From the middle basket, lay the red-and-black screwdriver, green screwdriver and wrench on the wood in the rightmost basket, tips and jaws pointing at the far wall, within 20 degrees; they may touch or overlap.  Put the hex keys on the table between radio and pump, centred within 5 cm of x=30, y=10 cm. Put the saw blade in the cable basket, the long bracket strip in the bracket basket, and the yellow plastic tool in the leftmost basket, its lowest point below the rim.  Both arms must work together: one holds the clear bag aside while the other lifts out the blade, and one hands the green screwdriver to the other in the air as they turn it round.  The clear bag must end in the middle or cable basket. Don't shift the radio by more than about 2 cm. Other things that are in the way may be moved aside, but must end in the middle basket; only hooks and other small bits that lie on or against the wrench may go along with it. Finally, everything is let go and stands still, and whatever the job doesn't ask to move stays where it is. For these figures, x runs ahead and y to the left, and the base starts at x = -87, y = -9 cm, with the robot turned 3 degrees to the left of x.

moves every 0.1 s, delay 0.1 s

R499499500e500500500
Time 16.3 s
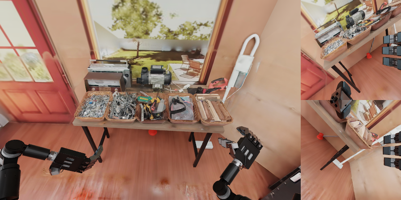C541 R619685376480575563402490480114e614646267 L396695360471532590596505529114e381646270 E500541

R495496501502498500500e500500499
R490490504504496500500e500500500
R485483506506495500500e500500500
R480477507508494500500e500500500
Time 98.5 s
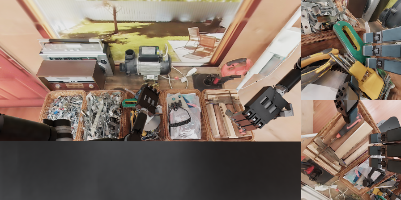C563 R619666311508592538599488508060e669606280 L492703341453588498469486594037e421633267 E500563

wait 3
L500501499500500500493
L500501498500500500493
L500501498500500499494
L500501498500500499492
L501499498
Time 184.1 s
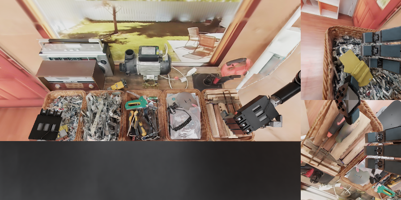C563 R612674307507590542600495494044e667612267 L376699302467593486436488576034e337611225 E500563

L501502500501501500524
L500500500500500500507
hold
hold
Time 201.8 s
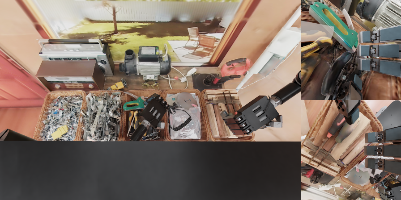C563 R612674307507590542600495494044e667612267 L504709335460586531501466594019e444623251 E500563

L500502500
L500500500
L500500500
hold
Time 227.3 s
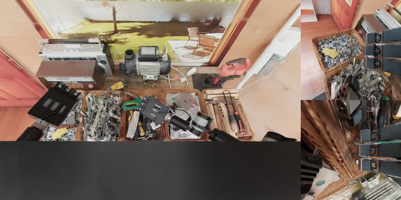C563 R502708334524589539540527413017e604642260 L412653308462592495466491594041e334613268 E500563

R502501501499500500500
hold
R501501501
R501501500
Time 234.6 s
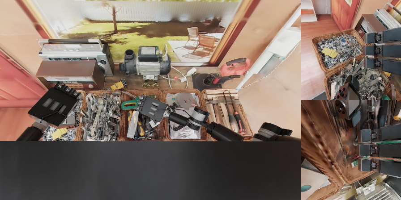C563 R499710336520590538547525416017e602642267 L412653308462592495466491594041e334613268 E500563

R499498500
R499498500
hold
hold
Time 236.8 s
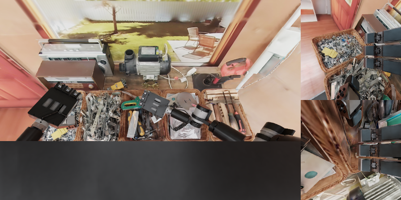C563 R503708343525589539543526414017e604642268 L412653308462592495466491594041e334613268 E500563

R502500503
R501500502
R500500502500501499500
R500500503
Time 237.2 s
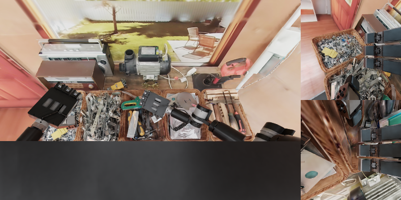C563 R504709343525589539543526413017e604642268 L412653308462592495466491594041e334613268 E500563

R501501503
R501500503
R500500502501501500500
R500500503
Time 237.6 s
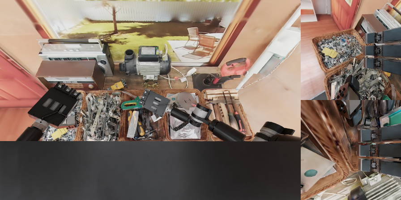C563 R504708345526589539542526413017e604642269 L412653308462592495466491594041e334613268 E500563

R500501502
R501501503
R501500503500501499500
R501500503
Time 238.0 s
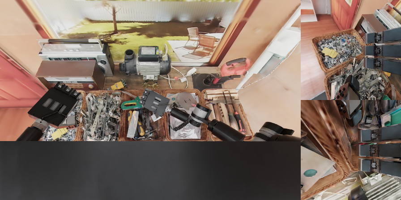C563 R504709346526588539541526413017e603642269 L412653308462592495466491594041e334613268 E500563

R500500502
hold
hold
hold
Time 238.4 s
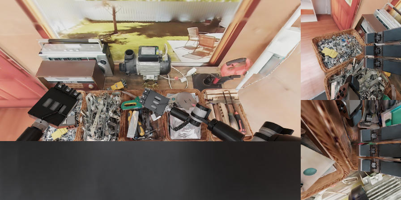C563 R504709346527588538541526412017e603641269 L412653308462592495466491594041e334613268 E500563

hold
R501501501
R501502501
R500503500
R499502499
R500502500
R500502500
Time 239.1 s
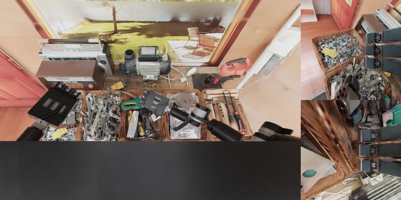C563 R504710346527588538541525412017e602641269 L412653308462592495466491594041e334613268 E500563

hold
R500501500
R500502500
R500502500
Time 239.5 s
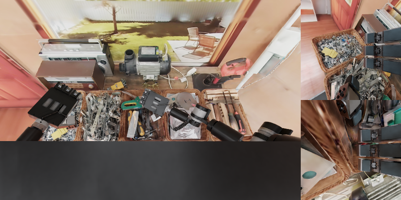C563 R504711346527588538541525412017e601641269 L412653308462592495466491594041e334613268 E500563

R500501500
R500502501
hold
hold
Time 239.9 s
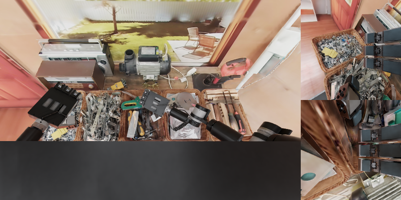C563 R504711346527588538541526412016e601641269 L412653308462592495466491594041e334613268 E500563

hold
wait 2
R499500500
R498500500
R497500500
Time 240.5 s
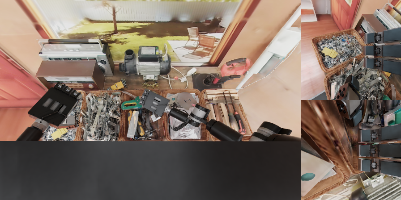C563 R504711346527588539541526412016e600641269 L412653308462592495466491594041e334613268 E500563

R498500500
R498500500
R498500501
R498500500
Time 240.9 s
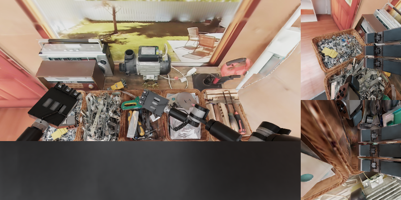C563 R503711346527588538541526412016e600641269 L412653308462592495466491594041e334613268 E500563

R498500500
R497500500
R497500500
R498500500
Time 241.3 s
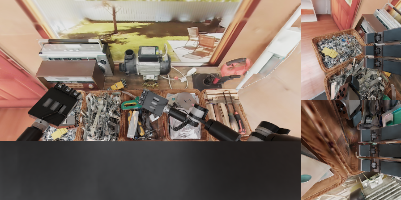C563 R502711346527588539541526412016e599641269 L412653308462592495466491594041e334613268 E500563

R498500500
hold
hold
hold
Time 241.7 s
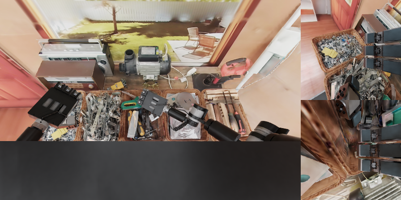C563 R501711347527588539541526413016e598641270 L412653308462592495466491594041e334613268 E500563

hold
R499499500
R499499500
R498499501
R498499501
R498499500
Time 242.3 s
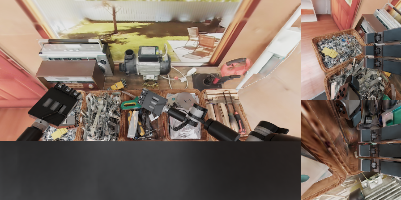C563 R501711347527588538540525412016e598641270 L412653308462592495466491594041e334613268 E500563

R498499501
R498499501
hold
hold
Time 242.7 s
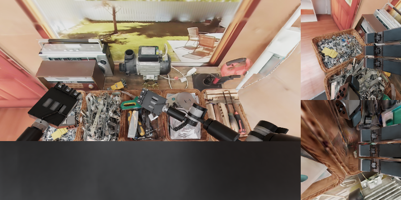C563 R501711347528588538540525412016e597641270 L412653308462592495466491594041e334613268 E500563

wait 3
R499499500
R498498500
R498497500
R498497500
R498497500
R498497501
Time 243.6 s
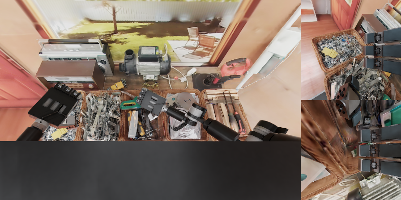C563 R500710347528588538541525412017e597641270 L412653308462592495466491594041e334613268 E500563

R499498501
hold
hold
hold
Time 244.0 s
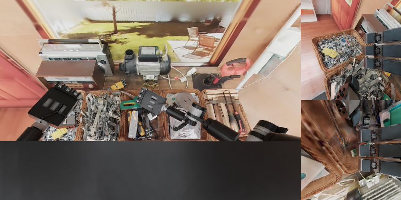C563 R499710347528588538541525412017e597641270 L412653308462592495466491594041e334613268 E500563

hold
R499498500
R499497500
R499497500
R498497500
R498496500
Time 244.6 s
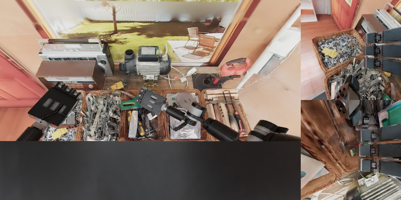C563 R499709347528588538541525412017e598641270 L412653308462592495466491594041e334613268 E500563

R499496500
R499496501
R499497501
hold
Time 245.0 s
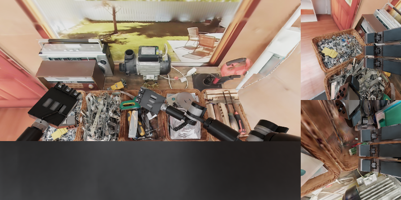C563 R498707347528588538541525412017e598641271 L412653308462592495466491594041e334613268 E500563

hold
hold
hold
R499498500
R498495499
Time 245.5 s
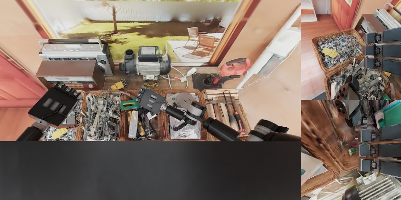C563 R498707347528588538541525412017e598641271 L412653308462592495466491594041e334613268 E500563

R498495499
R498496500
R497495499
R497495500
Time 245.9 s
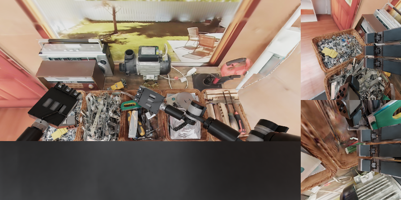C563 R496704347527588538541526412017e599641271 L412653308462592495466491594041e334613268 E500563

R496496500
R496496499
R498498499
hold
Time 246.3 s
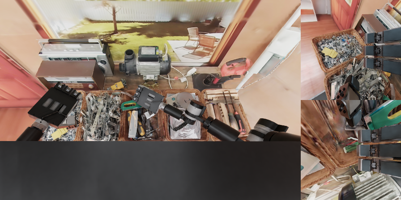C563 R495702347527588538541526412017e599641271 L412653308462592495466491594041e334613268 E500563

hold
hold
R505503500
R511504500
R513504501
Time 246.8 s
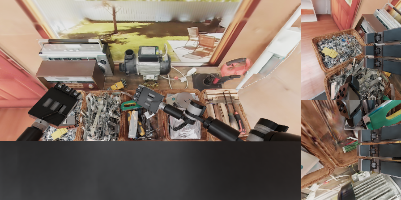C563 R496702347527588539541526413017e599641271 L412653308462592495466491594041e334613268 E500563

R509504500
R508506500
R508507500
R508507500
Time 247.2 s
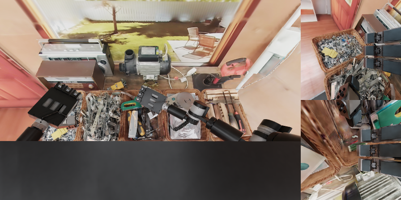C563 R500704347527588539541526413017e602641271 L412653308462592495466491594041e334613268 E500563

R506506501
R504506500
R503507500
R502507500
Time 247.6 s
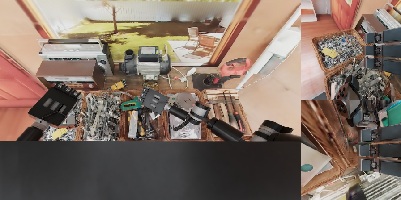C563 R503707348527588539541526412017e602641270 L412653308462592495466491594041e334613268 E500563

R501504499
R500504499
R500505500
R499505500
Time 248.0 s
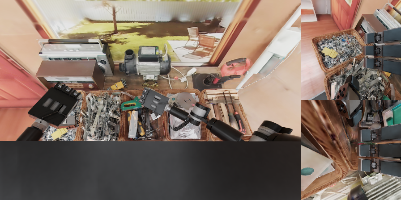C563 R504710348527588539541526412017e601641270 L412653308462592495466491594041e334613268 E500563

R498503500
R497503500
R498501500
R498500500
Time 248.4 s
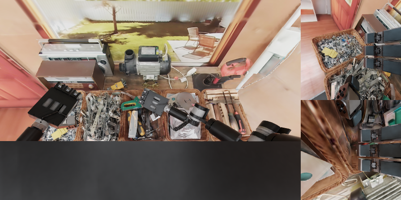C563 R503711347527588538541526412016e599641270 L412653308462592495466491594041e334613268 E500563

R497501500
R497500500
R497500501
R498500501
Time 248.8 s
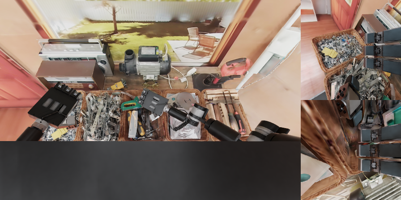C563 R502711347527588538541526412016e598641270 L412653308462592495466491594041e334613268 E500563

R498500500
R498500500
R497499500
R498500500
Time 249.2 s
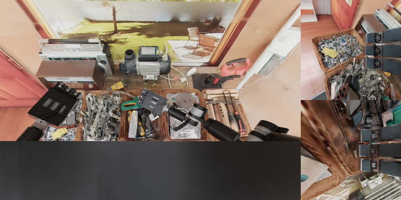C563 R501711347527588538541526412016e598641270 L412653308462592495466491594041e334613268 E500563

R498500501
hold
R498499500
R497499500
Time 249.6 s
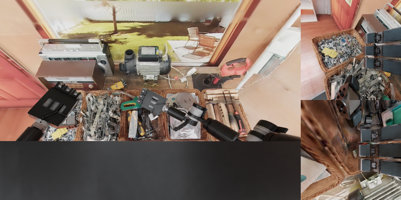C563 R501711348527588538541526412016e597641271 L412653308462592495466491594041e334613268 E500563

R497499500
R497499501
hold
hold
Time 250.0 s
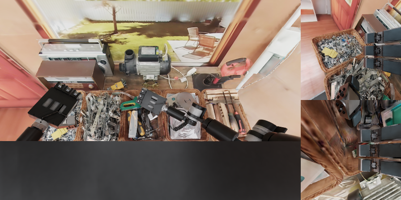C563 R500711348527589538541525412016e596641271 L412653308462592495466491594041e334613268 E500563

hold
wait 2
R499498499
R498496499
R498496500
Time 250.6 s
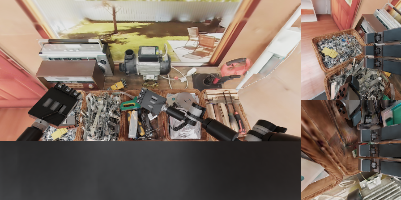C563 R500711348528588538541525412017e596641271 L412653308462592495466491594041e334613268 E500563

R497496500
R497495500
R497493500
R496493499
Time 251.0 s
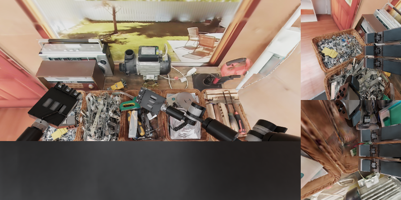C563 R499709348528588538541525412017e597641271 L412653308462592495466491594041e334613268 E500563

R496494500
R498497500
hold
hold
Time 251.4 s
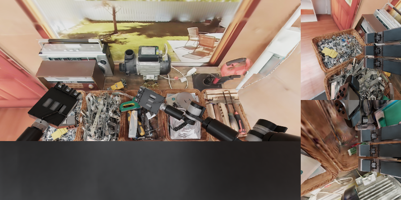C563 R497707348528588538541525412017e597641271 L412653308462592495466491594041e334613268 E500563

hold
R499498500
R497496500
R496496500
